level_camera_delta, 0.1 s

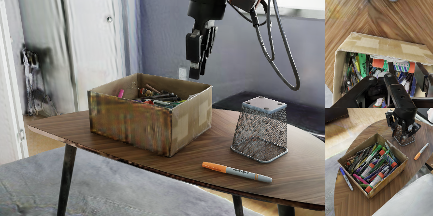R 74 211 800, -10 99 5, -38 1 -92, 33. Camera 381, 0 35 94, 100 0 0

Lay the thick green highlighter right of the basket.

R473506535499495500501
